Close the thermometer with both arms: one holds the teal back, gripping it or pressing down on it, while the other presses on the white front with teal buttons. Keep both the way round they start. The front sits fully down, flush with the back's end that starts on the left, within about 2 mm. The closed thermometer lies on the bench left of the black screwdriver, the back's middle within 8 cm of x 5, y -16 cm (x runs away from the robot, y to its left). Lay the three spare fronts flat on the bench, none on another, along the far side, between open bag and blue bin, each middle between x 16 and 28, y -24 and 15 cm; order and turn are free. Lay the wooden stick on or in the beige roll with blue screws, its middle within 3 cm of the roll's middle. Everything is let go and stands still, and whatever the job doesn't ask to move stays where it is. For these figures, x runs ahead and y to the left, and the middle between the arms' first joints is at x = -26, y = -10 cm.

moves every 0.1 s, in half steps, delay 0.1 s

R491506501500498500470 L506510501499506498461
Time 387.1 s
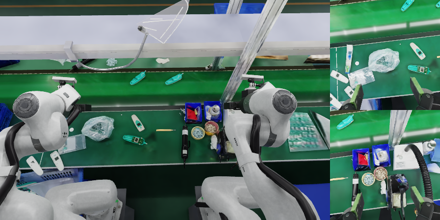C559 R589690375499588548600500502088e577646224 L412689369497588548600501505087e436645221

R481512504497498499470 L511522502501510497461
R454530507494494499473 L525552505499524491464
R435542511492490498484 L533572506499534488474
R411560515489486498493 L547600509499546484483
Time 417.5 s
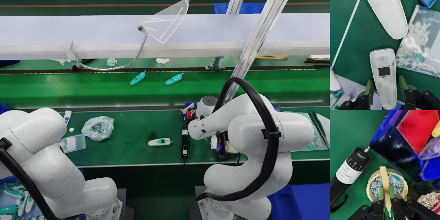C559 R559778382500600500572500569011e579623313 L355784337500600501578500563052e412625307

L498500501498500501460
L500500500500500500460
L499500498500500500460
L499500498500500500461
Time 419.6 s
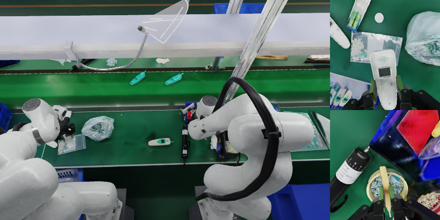C559 R559778382500600500572500569011e579623313 L384752363499600500589500546039e420620272

L622498554499514498490
L622500557500514500490
L623500558500514500490
L620500558500514500490
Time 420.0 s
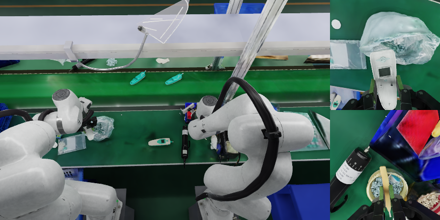C559 R559778382500600500572500569011e579623313 L413752375499600500594501535039e423619279

L619500556499516498490
L620502558499516498490
L622514554500514500490
L625522550502514499490
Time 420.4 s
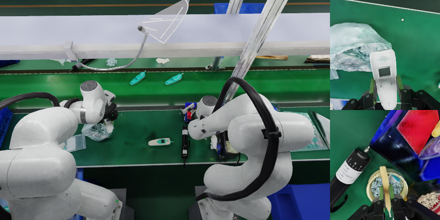C559 R559778382500600500572500569011e579623313 L439753386499600500597501523039e429620291

L622536542502514499490
L619544539499514498490
L619552534499516498490
L620554533499516498490
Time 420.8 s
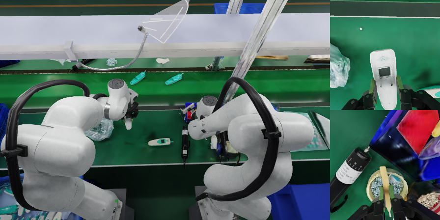C559 R559778382500600500572500569011e579623313 L461762393500600500599500513039e438623304

L615556532500514500490
L612556532500514500490
L575564524500508500490
L539568514
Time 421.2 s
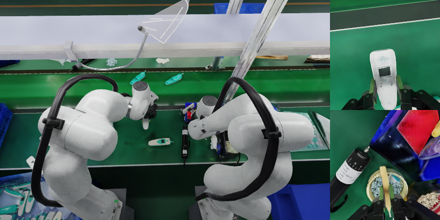C559 R559778382500600500572500569011e579623313 L483776398499600500600501504039e449630318

L505552507
L505532504
L504516502
L502512503
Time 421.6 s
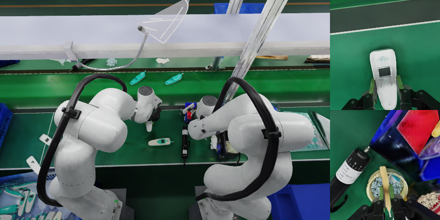C559 R559778382500600500572500569011e579623313 L484783398499600500600501504039e452634324

L501508502
hold
hold
hold
R500500500500500500521 L501500502501500497514
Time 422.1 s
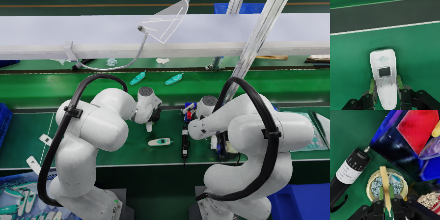C559 R559778382500600500572500569011e579623313 L484784398499600500600501504039e453635325

R500500500500500500521 L501498502501500497513
R500500500500500500520 L501498502502500499513
R500498500500500500511 L502498499500500500507
R500490500 L502488499
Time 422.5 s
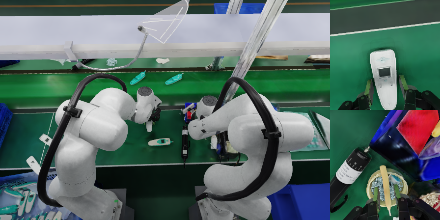C559 R559778382499600500572500569032e577623312 L484784399500600500600500504052e452634324

R500480500 L499476498
R502452499 L492446498
R501430494 L485424496
R499406488 L441418485498492501500
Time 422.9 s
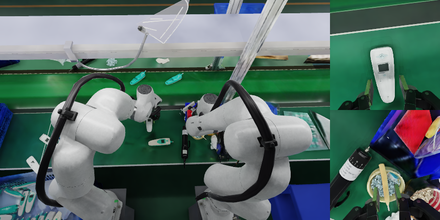C559 R559768383500600500572500569032e568621300 L482772398500600500600500505052e447629317

R497396485 L406428473498486501500
R500406486 L378442468500480500500
R501420487 L381444468500478500500
R502452489 L381448468500478500500
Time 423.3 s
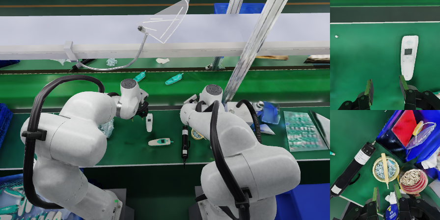C559 R559751381500600500572500569032e556621282 L462761393501600500598499518052e438623305

R500468493 L378450468501478502500
R499488496 L377460466501478502500
R499496498 L375468467500478500500
L370482471500478500500
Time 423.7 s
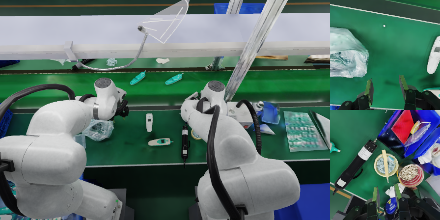C559 R559747380500600500572500569032e554622277 L436753387500600500594500535052e429619292

L369492472498478501500
L370498471498478501500
L370498474500480500500
L370498474500480500500
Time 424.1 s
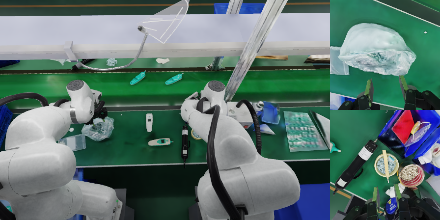C559 R559747380500600500572500569032e554622277 L405752381500600500586500552052e424619286

L371498472500478500500
L371500475500478500500
L368504475500480500500
L369516476500478500500
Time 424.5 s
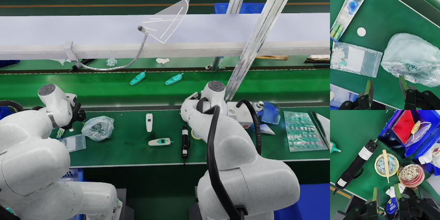C559 R559747380500600500572500569032e554622277 L381752376500600500577500564052e421620288

L373526478500478500500
L377544481500478500500
L381556483500478500500
L389566484500480500500
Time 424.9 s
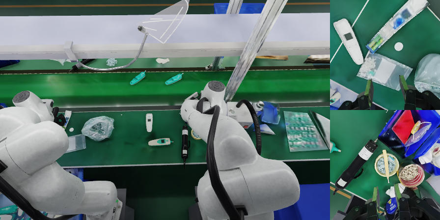C559 R559747380500600500572500569032e554622277 L352762370500600500563500577052e416624303

L393570486500480500500
L408560491500482500500
L424550492502486499500
L453528499502492499500
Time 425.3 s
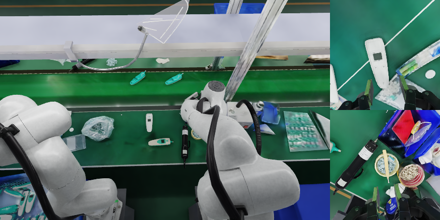C559 R559747380500600500572500570032e554622277 L335774367500600500554500584052e411630318

L470518499502494499500
L490506502
L497502502
hold
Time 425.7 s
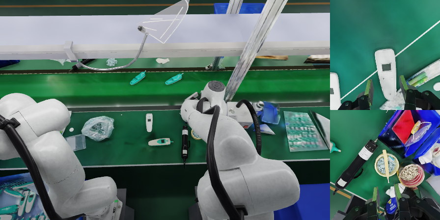C559 R559747380500600500572500569032e554622277 L332775367500600500552500586052e408633321

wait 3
L506506501
L513514501
L510524500
L502528499
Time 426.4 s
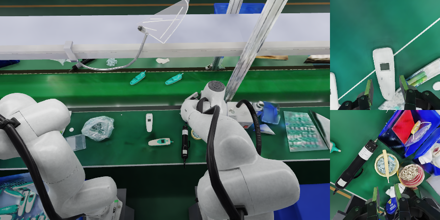C559 R559747380500600500572500569032e554622277 L334777367501600500552500585052e408633322

L497524499
L497518502
L498512504
L498514501
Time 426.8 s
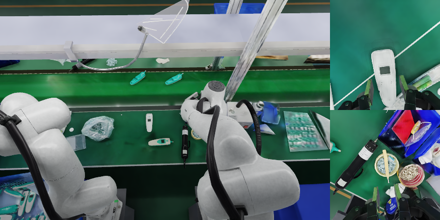C559 R559747380500600500572500569032e554622277 L334781367501600500552500585052e407635324

L498516501
L498518501
L498512501
L498504501
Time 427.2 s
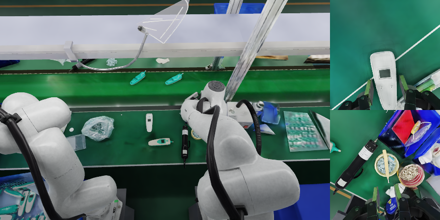C559 R559747380500600500572500569032e554622277 L334784367500600500552500585052e406637326

hold
hold
hold
hold
L499500498500500500460
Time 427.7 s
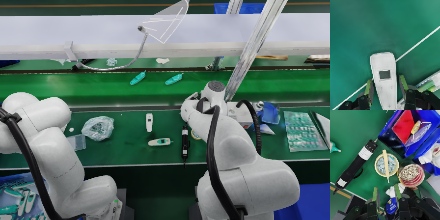C559 R559747380500600500572500569032e554622277 L334784367500600500552500585052e406637326

L500500500500500500460
L500500500500500500460
L500500500500500500460
L500500500500500500461
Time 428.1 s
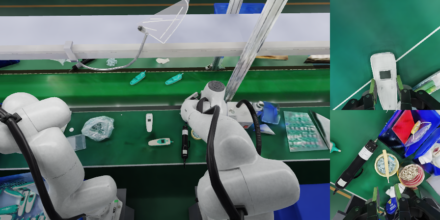C559 R559747380500600500572500569032e554622277 L334784367500600500552500586039e406637326

L500500500500500500461
L500500500500500500461
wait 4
L500488500
L500476500
L509444499
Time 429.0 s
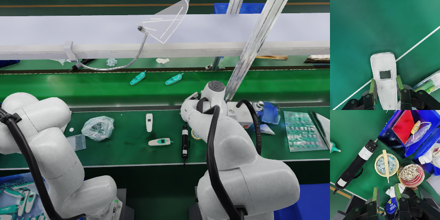C559 R559747380500600500572500569032e554622277 L334782367500600501552499585039e407635323

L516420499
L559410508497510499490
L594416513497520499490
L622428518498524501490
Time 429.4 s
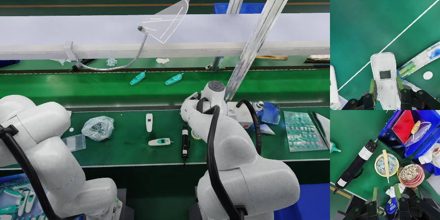C559 R559747380500600500572500569032e554622277 L345765370501600500559499581039e413627310

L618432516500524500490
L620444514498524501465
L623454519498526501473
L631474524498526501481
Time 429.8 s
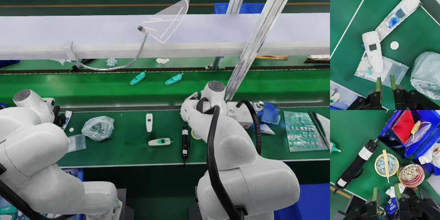C559 R559747380500600500572500569032e554622277 L370753374500600500573499568011e419620293

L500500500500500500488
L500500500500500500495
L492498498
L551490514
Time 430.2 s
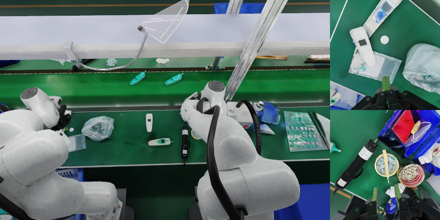C559 R559747380500600500572500569032e554622277 L379752377501600501577498564000e420620289

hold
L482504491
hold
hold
